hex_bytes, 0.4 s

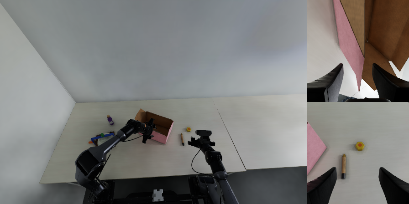R 314 796 337, 2 70 71, 100 1 -3, 69. L 14 783 378, 48 84 27, 34 -46 82, 47. Camera 987, 1 77 64, 100 -2 0

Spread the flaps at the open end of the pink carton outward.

8008008008008008004CF8027FE890800800800891
